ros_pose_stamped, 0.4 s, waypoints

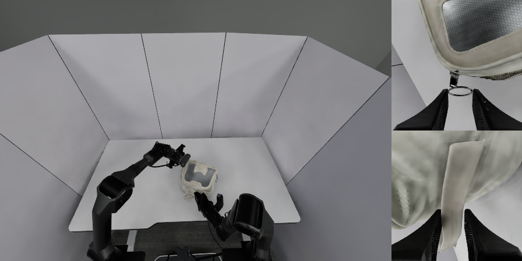R 235 -63 81, 80 48 -37, -37 -9 -92, 25. L 433 16 135, 34 -38 -86, -68 53 -51, 28. Camera -89 -34 904, 70 -3 -71, -3 -100 1
right_pose: {position: {x: 0.2354, y: -0.0634, z: 0.0808}, orientation: {x: -0.695, y: 0.448, z: -0.249, w: 0.504}}
right_gripper: {position: 0.0248}
left_pose: {position: {x: 0.4333, y: 0.0159, z: 0.1354}, orientation: {x: -0.413, y: 0.871, z: -0.255, w: 0.075}}
left_gripper: {position: 0.0277}

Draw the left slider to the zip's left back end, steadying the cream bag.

right_gripper: {position: 0.0142}
left_pose: {position: {x: 0.4346, y: 0.0135, z: 0.1316}, orientation: {x: -0.411, y: 0.872, z: -0.255, w: 0.076}}
left_gripper: {position: 0.0166}
